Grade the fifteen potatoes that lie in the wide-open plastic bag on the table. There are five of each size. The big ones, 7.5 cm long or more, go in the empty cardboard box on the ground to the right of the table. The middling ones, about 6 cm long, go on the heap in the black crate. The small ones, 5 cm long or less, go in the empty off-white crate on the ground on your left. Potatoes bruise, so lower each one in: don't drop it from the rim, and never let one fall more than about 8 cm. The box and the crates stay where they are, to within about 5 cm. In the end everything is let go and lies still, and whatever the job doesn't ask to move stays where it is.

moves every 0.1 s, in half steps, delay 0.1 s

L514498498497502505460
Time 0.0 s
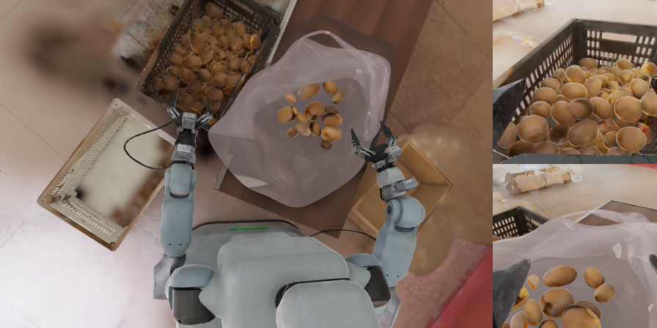C599 R635742283473530592596499529102e648748127 L498775311512527596599502487101e479770151

L530494496493504507460
L570484492486514518462e453496537
L598482490480522529481e437498568
L621476485477534536492
L629478482473540538500
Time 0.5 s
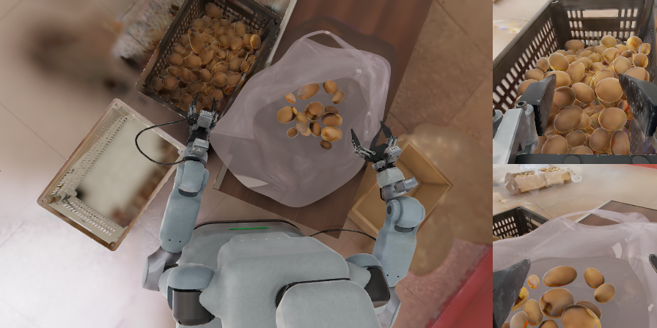C599 R635742283473530592596499529102e648748127 L517772309520541589596512473053e466764167

L619508459463548554500e239220834
L610536438455556565500e330178839
L581552428456560573500e411150808
L560556427458562575500e482144769
L554544426464566570500e532150726
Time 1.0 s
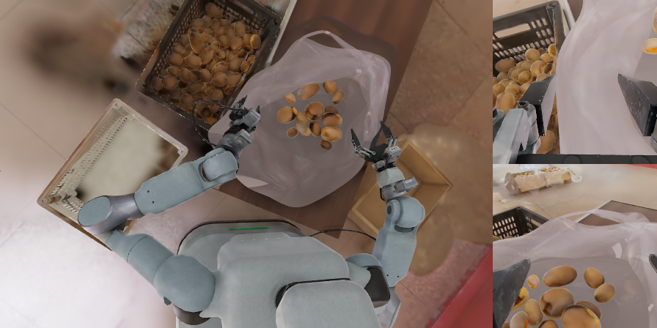C599 R635742283473530592596499529102e648748127 L555769299542562566572521434053e440726217

L559526429469572565500e577164685
L571500429475572552500e605208641
L578476440483568539500e617270596
L576462465495550521500e598364553
L576472469495534507500
